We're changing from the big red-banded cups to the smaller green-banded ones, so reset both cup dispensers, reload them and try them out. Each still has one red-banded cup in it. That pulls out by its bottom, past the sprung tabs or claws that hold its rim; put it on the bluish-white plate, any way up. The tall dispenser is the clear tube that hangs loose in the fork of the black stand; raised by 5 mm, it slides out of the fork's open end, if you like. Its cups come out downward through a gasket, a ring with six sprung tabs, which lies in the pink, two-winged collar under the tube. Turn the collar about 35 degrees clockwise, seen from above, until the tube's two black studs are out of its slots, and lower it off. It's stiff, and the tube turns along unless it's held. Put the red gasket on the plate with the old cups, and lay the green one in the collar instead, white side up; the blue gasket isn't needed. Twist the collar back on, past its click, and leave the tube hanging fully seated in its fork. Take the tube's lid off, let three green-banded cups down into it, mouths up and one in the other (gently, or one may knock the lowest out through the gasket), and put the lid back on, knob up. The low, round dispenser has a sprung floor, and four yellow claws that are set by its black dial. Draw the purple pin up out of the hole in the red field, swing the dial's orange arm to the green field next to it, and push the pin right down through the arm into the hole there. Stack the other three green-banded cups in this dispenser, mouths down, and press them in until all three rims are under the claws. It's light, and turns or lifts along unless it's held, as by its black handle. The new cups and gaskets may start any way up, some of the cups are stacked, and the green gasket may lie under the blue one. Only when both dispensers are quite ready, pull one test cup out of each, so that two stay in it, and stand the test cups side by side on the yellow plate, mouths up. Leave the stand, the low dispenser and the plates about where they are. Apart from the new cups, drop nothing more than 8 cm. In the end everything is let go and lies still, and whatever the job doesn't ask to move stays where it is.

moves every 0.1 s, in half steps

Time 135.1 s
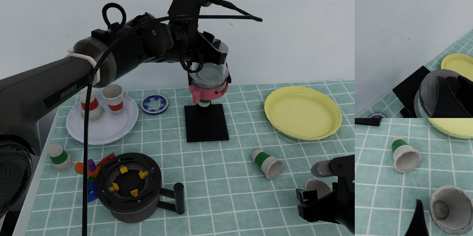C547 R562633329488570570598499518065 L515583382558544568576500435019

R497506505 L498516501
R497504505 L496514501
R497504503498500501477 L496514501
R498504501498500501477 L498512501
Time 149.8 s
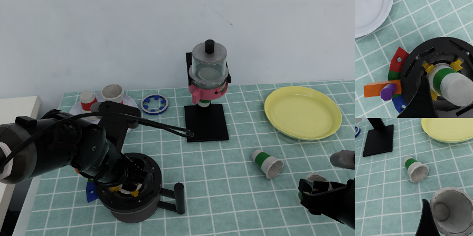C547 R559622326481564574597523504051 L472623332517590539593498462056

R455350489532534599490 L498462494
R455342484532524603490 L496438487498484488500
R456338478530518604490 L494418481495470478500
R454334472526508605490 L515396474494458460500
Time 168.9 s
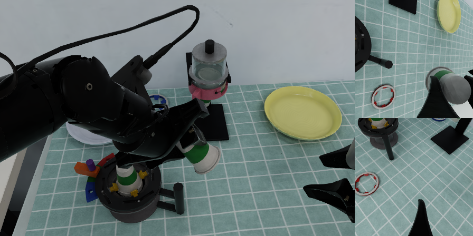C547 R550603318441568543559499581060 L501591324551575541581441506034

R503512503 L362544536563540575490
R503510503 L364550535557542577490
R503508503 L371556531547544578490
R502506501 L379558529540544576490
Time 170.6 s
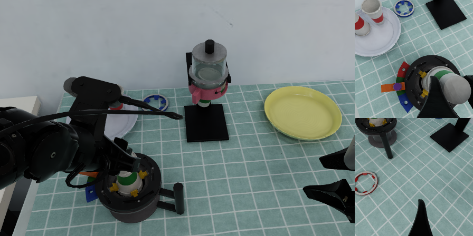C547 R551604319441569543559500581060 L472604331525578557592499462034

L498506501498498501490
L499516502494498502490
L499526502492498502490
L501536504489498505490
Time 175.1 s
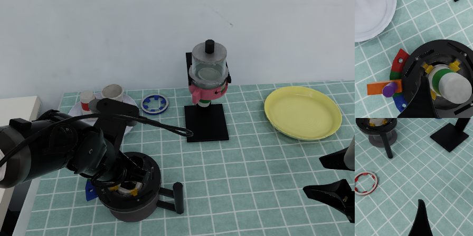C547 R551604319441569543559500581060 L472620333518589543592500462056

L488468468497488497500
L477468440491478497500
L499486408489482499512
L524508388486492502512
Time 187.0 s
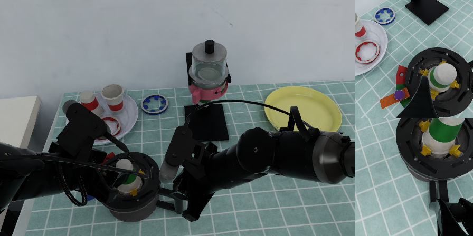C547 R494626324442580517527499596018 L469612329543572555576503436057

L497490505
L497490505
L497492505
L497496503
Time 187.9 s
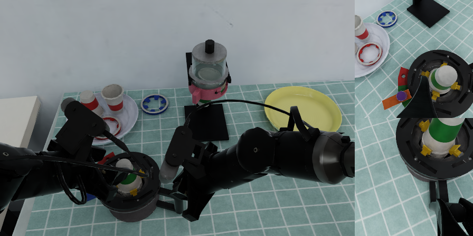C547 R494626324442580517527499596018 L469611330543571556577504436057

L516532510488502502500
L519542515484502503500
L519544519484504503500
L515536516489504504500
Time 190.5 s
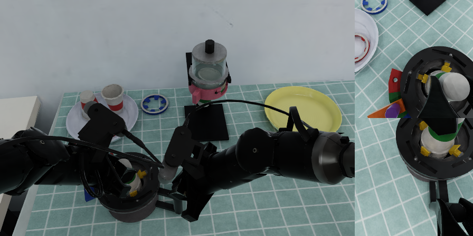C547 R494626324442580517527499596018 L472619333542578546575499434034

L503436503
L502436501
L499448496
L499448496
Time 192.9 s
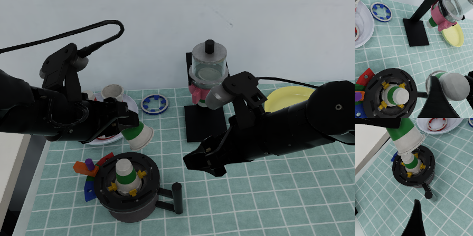C547 R506598328431568525563539567070 L479590337557563553580442483034

R514406525443568553500 L551452522452452418490
R511402528444566555500 L551452522450454419490
R508398533443562559500 L551450522446458418490
R506398534443560561500 L551450524445462416490
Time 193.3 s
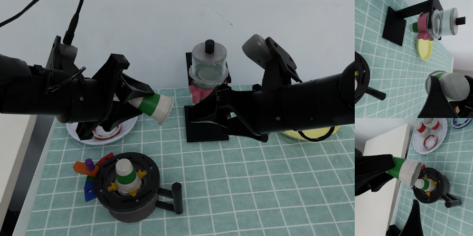C547 R509585333425558533566569528072 L485582340565551556552416516034

R506400534442556564500 L549450525443466417490
R506400534442554564500 L547450523441468418490
R509404535441552566500 L544452522439472418490
R509408535439550567500 L542452523437474419490
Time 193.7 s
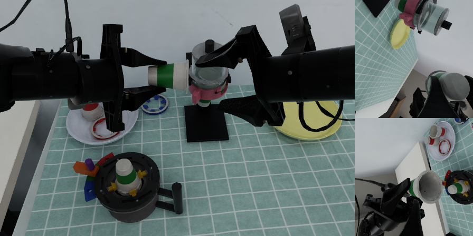C547 R510571339421544542540590483072 L493573344574537556506413550034

R506436525460532546500 L530470516458484444490
R502460514480516525500 L517488509476494470490
R500478506497506509500 L509500503492500488490
R499484502 L509504501496502493490
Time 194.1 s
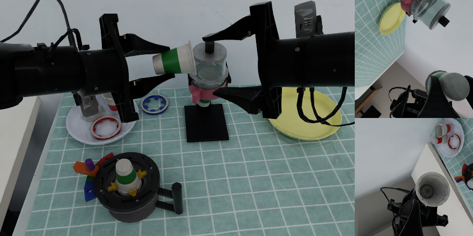C547 R511565342420537547520590462072 L496569346577530557482425563034

R499484502 L507506502
R498486501 L507506502
R500488500 L504506501
R500492500 L504504499
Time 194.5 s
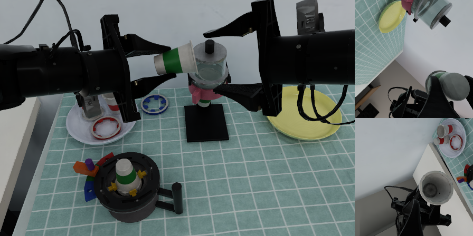C547 R512564342420536548518591462072 L496569346578529556481426564034

R500494500
hold
hold
hold
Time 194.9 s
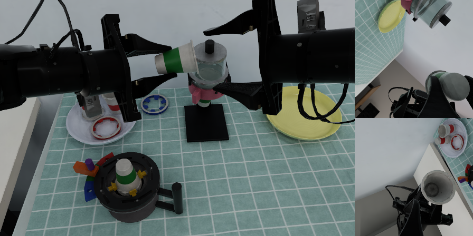C547 R512563342420536548518591462072 L497569346578528556481426564034

hold
R487504512500498500500
R472508525498496499500
R465516530
R461528524497494497500
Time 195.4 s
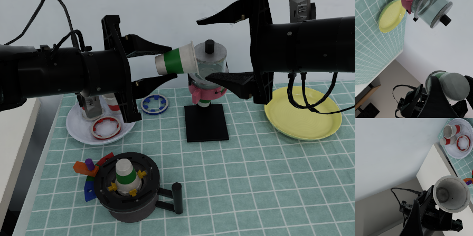C547 R508562346419534548516591463072 L497570346578529556481426564034

R463532516496492495500
R464530513498492494500
R471526509498494494500
R475524506498494494500
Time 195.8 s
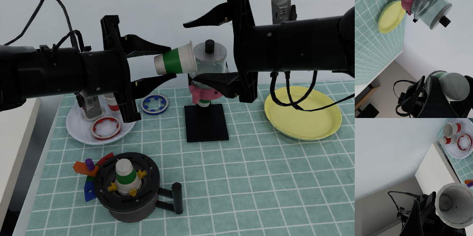C547 R504564349418535546518591463072 L496570346578529556481426564034

R482522501498494494492
R487518500499496496492
R491516499
R493512498
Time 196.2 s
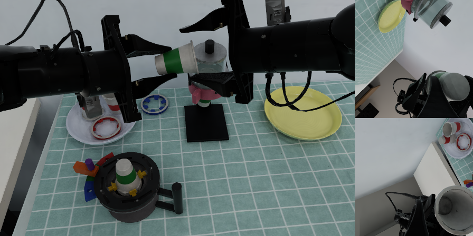C547 R503565349418536546519591462065 L497570346578528556481426564034

R493512498
R493512498
R493512498499498496478
R496510499498498499478
R498502501498498501490
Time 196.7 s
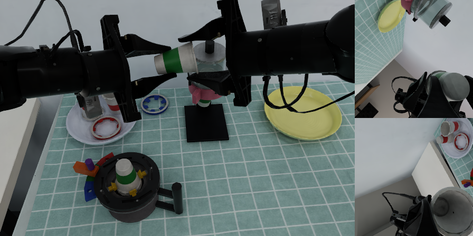C547 R502567349418537544520590462051 L496569346578528556480426564034

R500498500500500500493
R500498500500500500493
R500500500500500500493
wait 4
L500500500501500502522
L500500500501500502522
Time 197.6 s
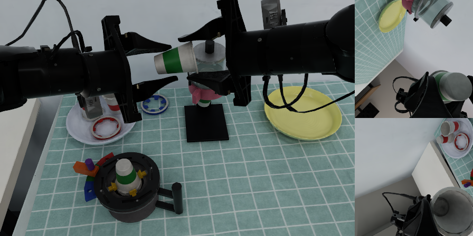C547 R502567349418537544520590462051 L497570346578528556481426564041

L500500500500500500513
L494496506
L494494506
L495496506
L497496503
L497496503
L484492496
L473488487
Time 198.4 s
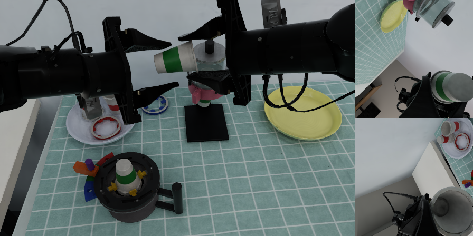C547 R502567349418537545520590463051 L497570345578529555482426565054

R511500495 L454500479511502522500
R522496491499498498490 L443516471522504544500
R548514506512496484490 L425538468531508568500
R569526521522496470490 L413552468538510583500
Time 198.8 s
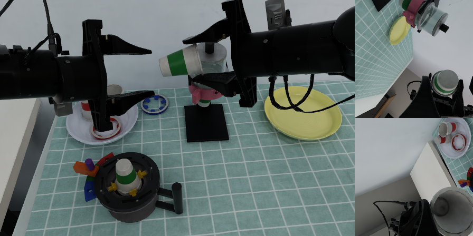C547 R506568349419539544524590464051 L487572341573539556502417556054

R593548543532494455490 L399562470539510593500
R607566555535492445490 L389566473536512598500
R618580564535490437490 L382570476533514601500
R622592571534488433490 L378570477531516601500
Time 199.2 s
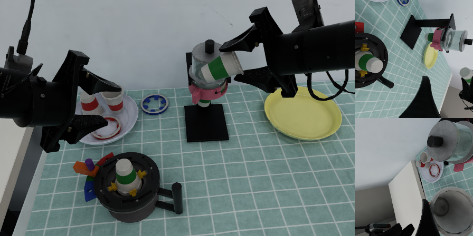C547 R522577358430551550551585484051 L470583336552561560549422538054

R626604576529486432490 L375568475527520603500
R628606578527484431490 L373564476525524601500
R628604578525480432490 L376560477520528600500
R628598578526478434490 L378556479518530599500
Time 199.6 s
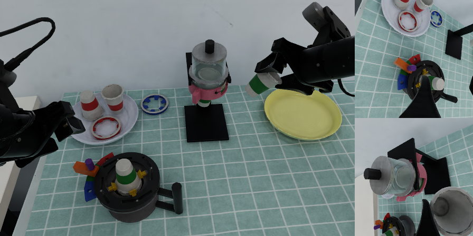C547 R543595371447567552579561501051 L450594330524575561588456520054

R631594579526478434490 L385550481514534594500
R631590579526478434490 L392544483511538591500
R632588583526478434490 L429522493508526560500
R635586584524478436490 L463504501508516533500
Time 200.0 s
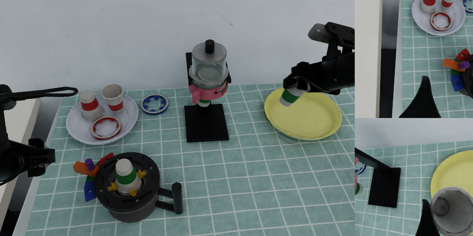C547 R563612383465577554594529519051 L435602327502580561600495503054

R633580579523478439490 L487492506509506514500
R630576575521478439490 L494490506508504506500
R587546551517484459490 L495492506507502504500
R547516530510492478490 L497492505507502504500
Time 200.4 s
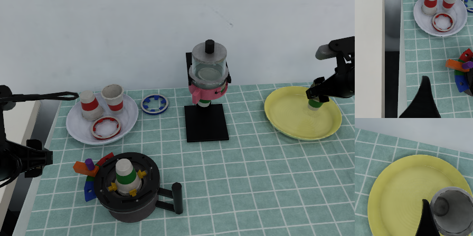C547 R580626392480580557595501531051 L434602327501578562600498501054

R519496515508498491490 L497494505505502503500
R507486510507500496490 L499496504
R507488508505500496490
R504490507
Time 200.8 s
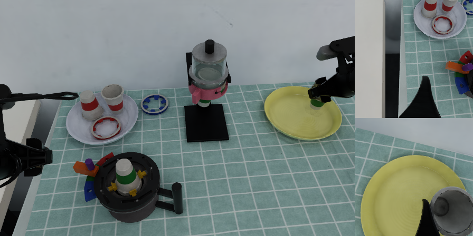C547 R581626393481579558595499532051 L434601328501577563600499500054

R504490507
R504492505
R501494504
hold
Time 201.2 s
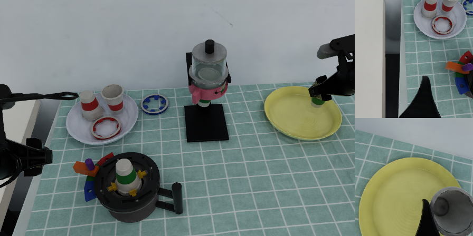C547 R582625393482579559595498532051 L434601328501577563600499500054

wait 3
R501516502498500501490
R501534504494500502490
R501542502494500502490
R500546500492500500490
R502536499494502500490
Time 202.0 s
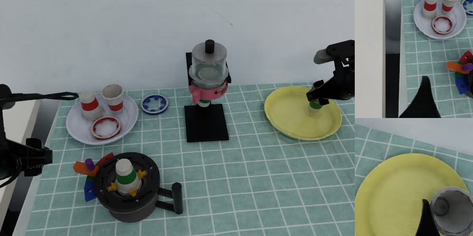C547 R582630394482580557594498533051 L434601328501577563600499500054

R502530499494502502490
R502520499496502501520
R502512499498500501520
R502508499498500501512
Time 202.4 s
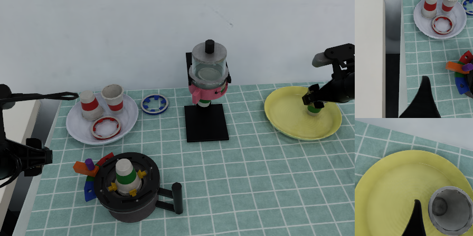C547 R582632394482581556595499532069 L434601328501577563600499500054

R502508499
R501510498
R501510498
R501510498
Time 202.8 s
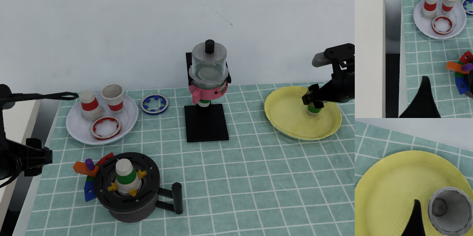C547 R582632394482581556595499532069 L434601328501577563600499500054

R501508498
R501504498
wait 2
R500490492
R502476485
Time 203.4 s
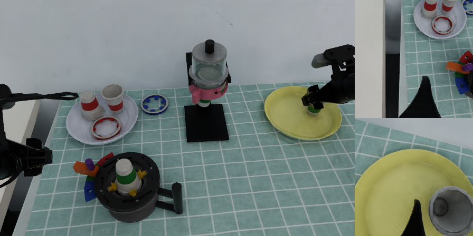C547 R582632394482581556595499532069 L434601328501577563600499500054

R499454475502500499500
R494436466504502499500
R463428461515496493500
R433430458525488486500
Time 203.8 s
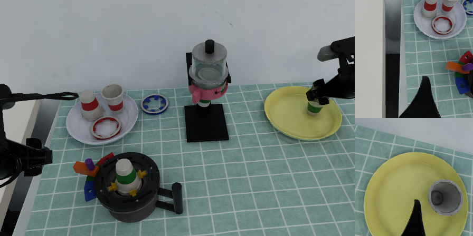C547 R579623389483579559595496532069 L434601328501577563600499500054

R385448460535486491494
R356462460540486502494
R338478462543490516492
R331488462544490526495
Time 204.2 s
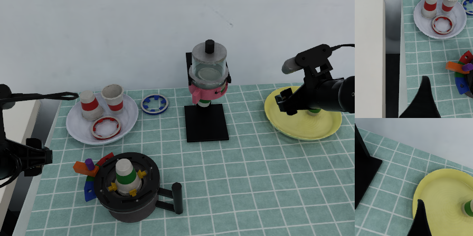C547 R556619382477565572592489539061 L434601328501577563600499500054

R331492460545488532500
R330494458548482535500
R329502454547474538500
R328508452545470538500
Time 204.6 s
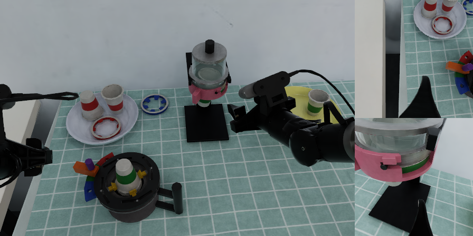C547 R528619376459539583589496546060 L434601328501577563600499500054

R387504466530478529500
R444498480515488516500
R485492492506496506500
R497494497
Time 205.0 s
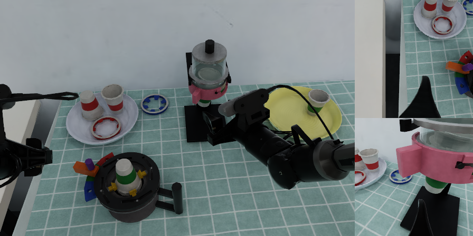C547 R517620372451527583586499552060 L434601328501577563600499500054

R497498497
R499498496
hold
hold
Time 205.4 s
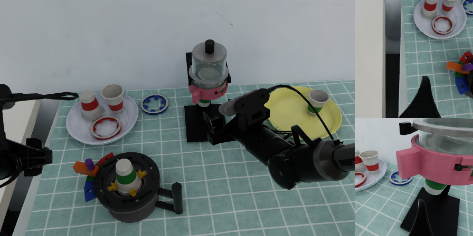C547 R517619372450526583586500551060 L434601328501577563600499500054

hold
hold
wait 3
R489498520505500503500
R479496542507500504500
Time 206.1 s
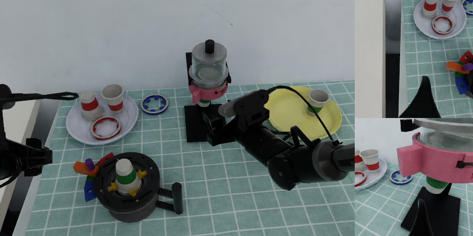C547 R516620373450525583585499552060 L434601328501577563600499500054

R472490551511500507500
R471486549512500507500
R479486540510500505500
R485488532507500504500
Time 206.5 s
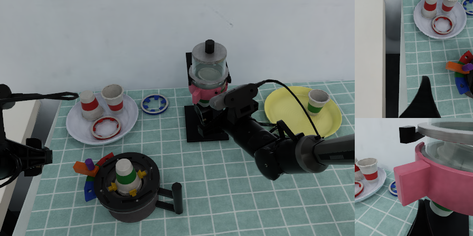C547 R512620380449520584585499552060 L434601328501577563600499500054

R492490521505500503493
R495492512502500501492
R498496507
R498496507
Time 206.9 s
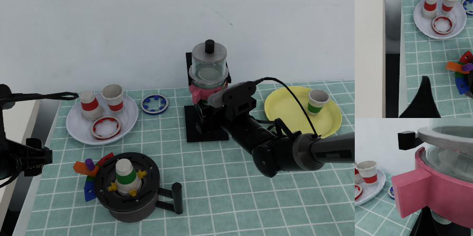C547 R511619381449518584585499552052 L434601328501577563600499500054

R498496507
R498496507
R499496504500502500494
R501500502500502500494
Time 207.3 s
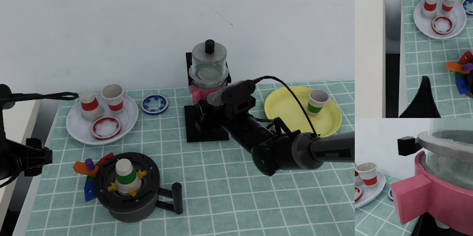C547 R511618382449517584585499552048 L434601328501577563600499500054

hold
hold
hold
hold
R501500502500500500480
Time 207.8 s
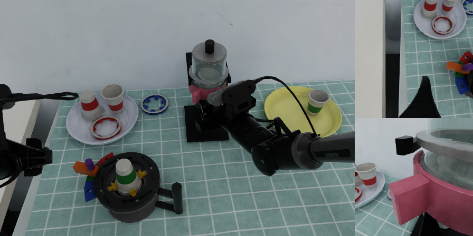C547 R511618382449517584586500552047 L434601328501577563600499500054

R501500502500500500480
R500500500500500500490
R500498500500500500491
R500500500500500500491
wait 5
R500508500
R500518500
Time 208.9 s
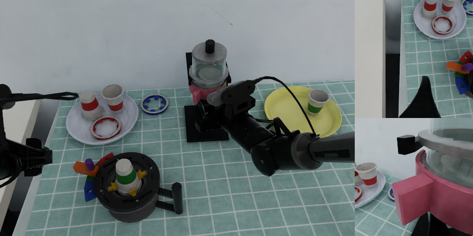C547 R511619382449517584585500552036 L434601328501577563600499500054

R500532500
R500546500
R502558499
R501570498495500497490
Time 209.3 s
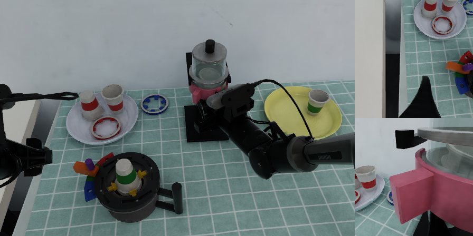C547 R510620383449512585586499552036 L434601328501577563600499500054

R503582495491500497490
R502590493490498495490
R503574495493498496490
R501548498
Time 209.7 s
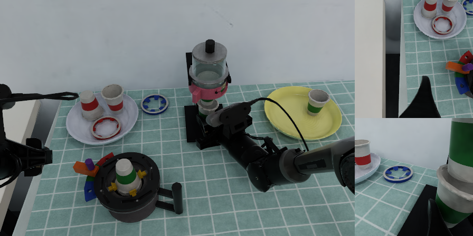C547 R511634382450520584586499551036 L434601328501577563600499500054

R498516501
R496498501506498505490
R503490489506498505490
R510488478
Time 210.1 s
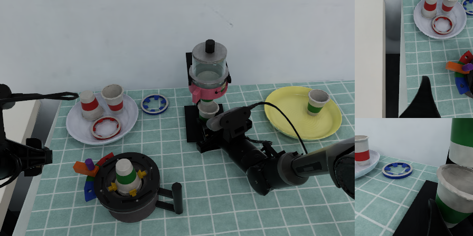C547 R512637381450519584586499551036 L434601328501577563600499500054

R532492455502502501490
R548488437
R593478455503514497490
R630472481504526493490
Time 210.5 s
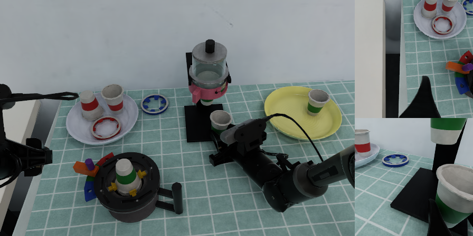C547 R521638373453522585587498549036 L434601328501577563600499500054

R654456526505542494490
R659442560503554497490
R650444588496560501490
R642458603489564504490
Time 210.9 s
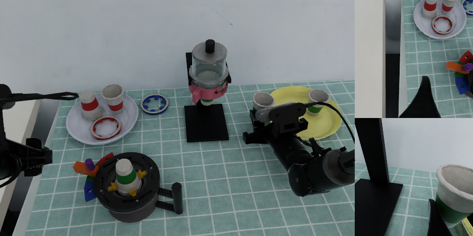C547 R547631384481523596598495521036 L434601328501577563600499500054

R633490612480560508490
R625516614472556513490
R582526571478536509490
R538528528485516505490
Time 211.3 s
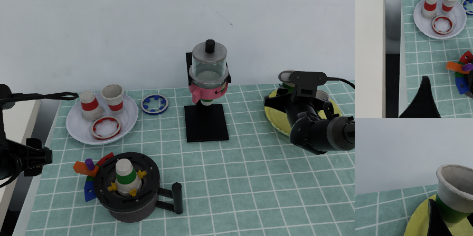C547 R566631401508533594600501491036 L434601328501577563600499500054

R507516504494504500490
R493506498
R494500500
R492500500
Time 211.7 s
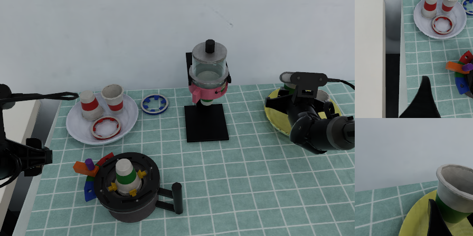C547 R567632401509535593599501490036 L434601328501577563600499500054

R494500500
R496500499
hold
hold
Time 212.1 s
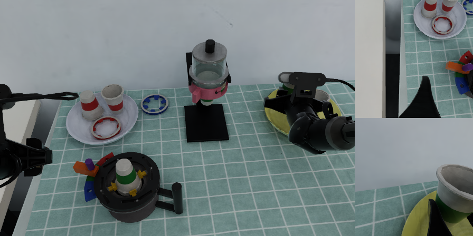C547 R566632401509535593600501490036 L434601328501577563600499500054

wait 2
R501514498499500496490
R501526496497500490490
R501532496496500489490
R499532496498500488490
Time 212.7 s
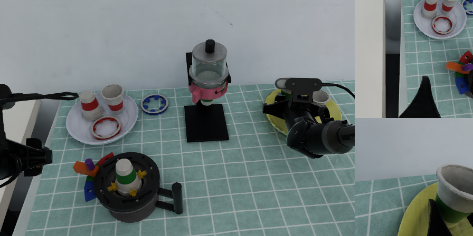C547 R566636400509536593600497491036 L434601328501577563600499500054

R501522498500502492490
R502514499500502494490
R502504501503502495516
R503496503503502497516
